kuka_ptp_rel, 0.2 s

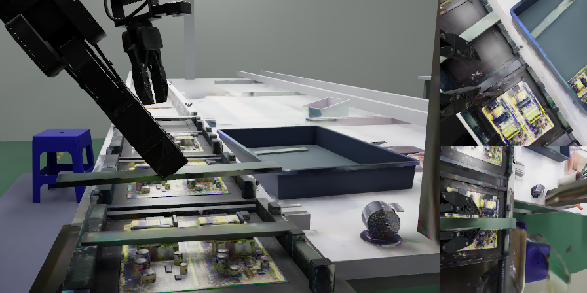R joints -6 -119 71 -154 -84 -20 -37, 260 -331 162, 60 4 -80, 6 -100 0, 24. L joints -61 92 -71 -135 103 67 22, 274 314 141, 17 -13 -98, -57 -82 2, 48. Camera 237 -718 254, 17 96 -21, 98 -18 0

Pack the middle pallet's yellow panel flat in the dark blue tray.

R: GRIP(0.0)
L: PTP_REL {A1 -0.75, A2 -1.95, A3 0.77, A4 -3.12, A5 -6.23, A6 2.68, A7 -5.81}
L: GRIP(47.8)
